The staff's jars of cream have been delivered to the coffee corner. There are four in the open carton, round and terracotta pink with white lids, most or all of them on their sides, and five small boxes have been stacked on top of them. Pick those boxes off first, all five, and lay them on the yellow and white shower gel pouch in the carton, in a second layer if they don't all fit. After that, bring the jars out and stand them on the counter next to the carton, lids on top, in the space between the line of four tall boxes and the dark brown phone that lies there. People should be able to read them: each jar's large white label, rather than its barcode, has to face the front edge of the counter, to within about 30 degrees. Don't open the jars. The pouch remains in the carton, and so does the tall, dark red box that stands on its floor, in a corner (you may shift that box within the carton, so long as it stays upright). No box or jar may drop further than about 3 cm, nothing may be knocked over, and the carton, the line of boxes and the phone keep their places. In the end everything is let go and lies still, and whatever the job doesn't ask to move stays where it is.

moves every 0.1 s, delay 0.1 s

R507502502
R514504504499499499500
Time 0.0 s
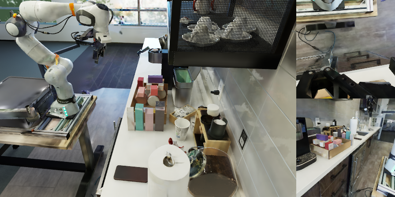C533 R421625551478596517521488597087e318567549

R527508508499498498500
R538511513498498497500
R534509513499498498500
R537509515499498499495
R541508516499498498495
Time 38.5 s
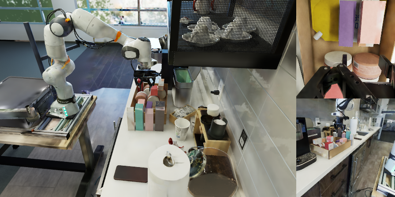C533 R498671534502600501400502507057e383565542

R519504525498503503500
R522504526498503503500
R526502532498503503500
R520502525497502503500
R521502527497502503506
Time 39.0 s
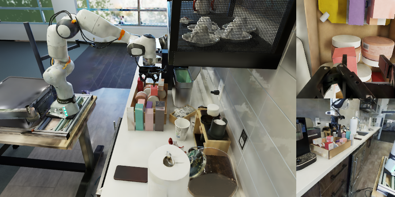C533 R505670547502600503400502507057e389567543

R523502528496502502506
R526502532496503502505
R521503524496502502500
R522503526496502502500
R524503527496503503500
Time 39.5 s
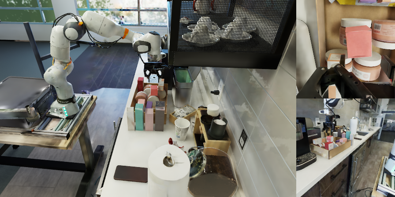C533 R512669559502600503400502507064e396571545

R526503530496503502500
R522504524496503502500
R521505522496502502505
R519505518496502502505
R518504517496503502500
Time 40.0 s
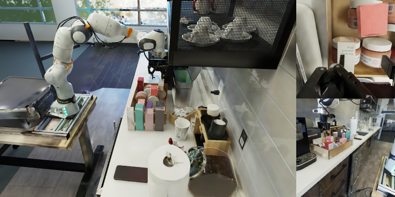C533 R520668570501600504400501508069e403576547

R516504515496503502500
R513504512496503502500
R510505508496502502500
R508505505495502501500
R508505505495502501500
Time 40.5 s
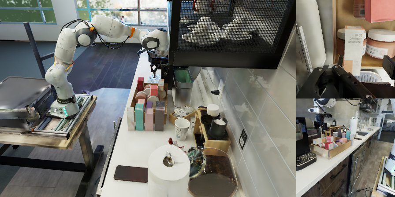C533 R523668576501600504400500508069e407579549

R507505505495502501500
R507505506496502502500
R507505506496503502500
R506505504495503501500
R504506502495503501500
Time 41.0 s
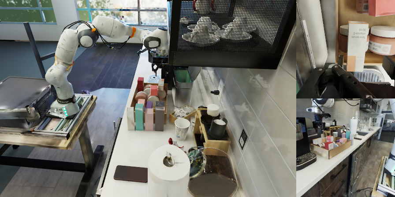C533 R526667578501600504400500508069e409581550

R502506500495502501500
R501506499495502501500
R501505498495502501500
R501505498495502501500
R501505499496502501500
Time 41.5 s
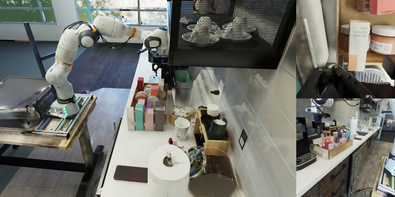C533 R526668579501600503400500509069e410582550

R501504499
R501502498
R501500497
R501499497
hold
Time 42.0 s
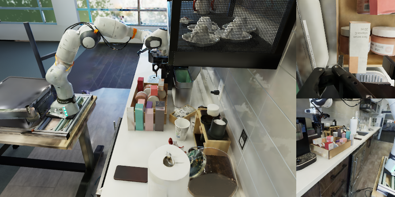C533 R526669579500600500401500510069e411583551

hold
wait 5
R499508500
R499516500
R499528501
R500539501
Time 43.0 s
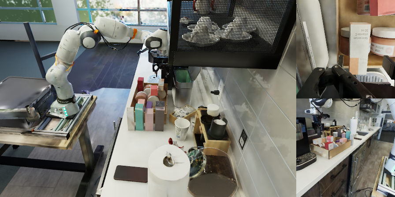C533 R526671578499600499401499511069e412584551

R501540501
R501536500
R501524500
R501513500
R501506500500500498460
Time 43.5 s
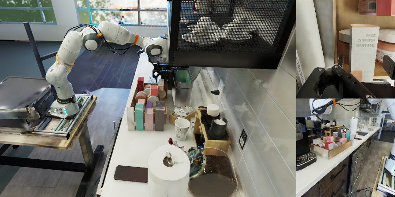C533 R526683578498600500401498510069e414587551

R501504500500500498460
R501503500500500498460
R501503500500500498460
R501503500500500498460
R501503500500500498462
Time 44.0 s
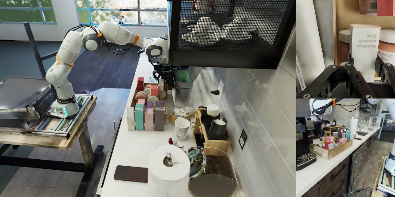C533 R526684578498600500401498510037e415587551

R500495500500500498464
R499488500500500498464
R499471500500500498464
R498454500
R497441497
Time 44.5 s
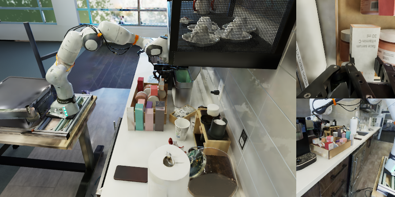C533 R527682578499600500401500510036e414586551

R495434494
R493446481
R491461469
R492479472502499502490
R491490466503499503490
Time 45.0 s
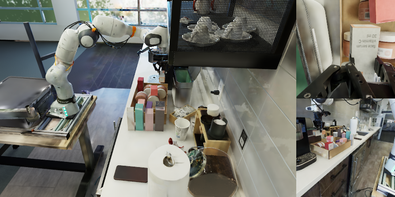C533 R527663573502600498401502511036e409581550

R489495463503498503490
R487496458503498502490
R486495470503498502490
R485494469503499501490
R485493468503498501490
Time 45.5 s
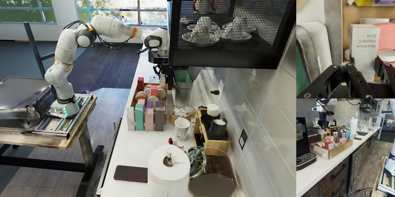C533 R527663558500600497401501511036e408580546

R485493462503498500490
R487494470504498500490
R488494468504499500490
R488495467504499499490
R488495462504498499490
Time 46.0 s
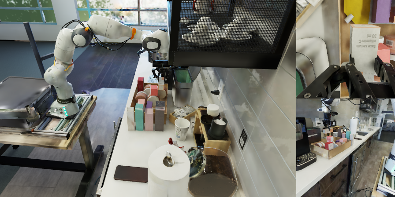C533 R524663544499600497401499511036e406578542

R490495471504498499490
R490495470503498499490
R490495468503498499490
R490495465503498499490
R490502463504499499490
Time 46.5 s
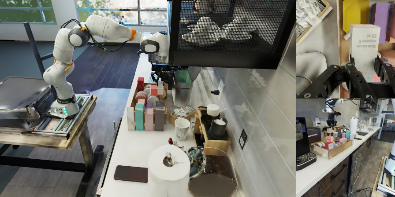C533 R522663530498600497401499511036e405577538

R490509464504499498490
R492523476504499498490
R494534489503498498490
R496535499503498499490
R497539505503498499490
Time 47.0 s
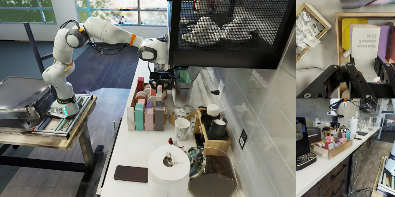C533 R520670517499600497401499511036e404578535

R499542505503498499490
R500543504503499499490
R500532503503499499490
R500528501
R501523501
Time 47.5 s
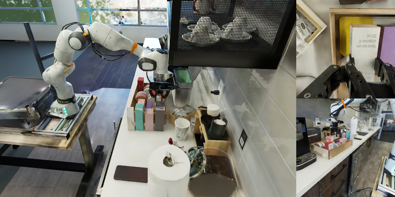C533 R519686518498600499401498511036e408581534

R501520501
R500518501
R500515501
R500510501
R501508501
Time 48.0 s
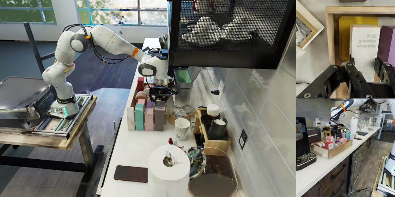C533 R519694518498600499401498511036e410583533

R501507500
R501507500
R500508500
R500508500
R500506500
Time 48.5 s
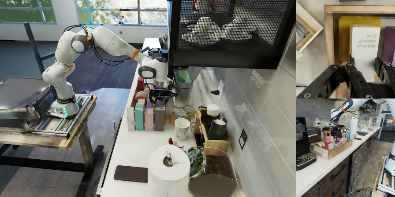C533 R519698518498600499401498511036e411584533

R501503500
hold
hold
R501498500
R501498500
R500498501
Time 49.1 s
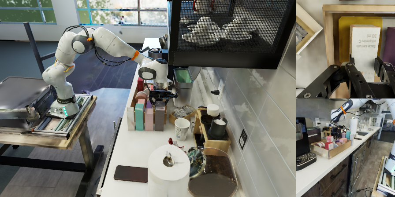C533 R519699518499600499401499511036e411585533

R499498501
R499498501
R498499502
R498499503
R499498504
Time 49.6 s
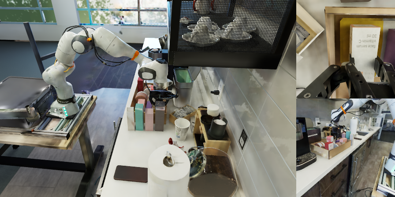C533 R519699517499600500400499510036e411585532

R499498503
R499498502
R499498501
hold
hold
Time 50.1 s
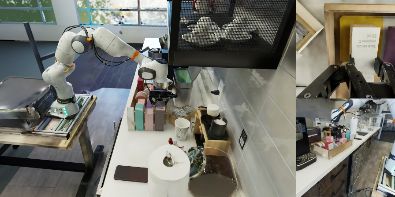C533 R519699518500600501400499510036e411585532

hold
hold
hold
R500500500500500500514
R500500500500500500510
R500500499500500500510
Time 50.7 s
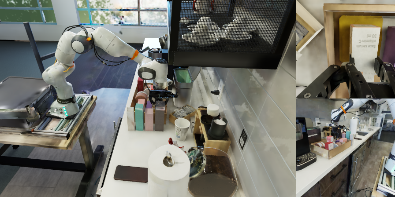C533 R519699518499600501400499510038e411584532

hold
hold
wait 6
R499493501
R499484502
R497469511500499500505
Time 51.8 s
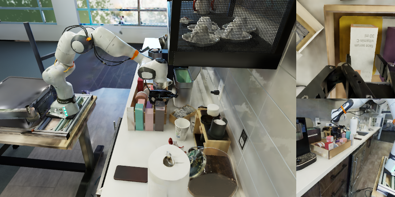C533 R519698518500600501400500510046e410584533

R495455520500498500505
R490447537500496501512
R486445550499494501508
R482449560499494502515
R480453565499494502509
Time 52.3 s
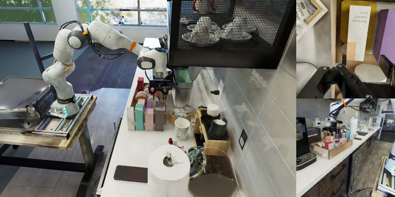C533 R519682529501600501400501504060e405578536

R480460561499495502514
R482464555498496501507
R485472541498498501508
R488479530
R491488515
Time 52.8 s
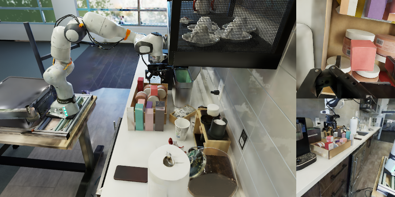C533 R514668551501600501400501495077e397572543

R494494505
R496498499
R497499498
R498499498
R499498498
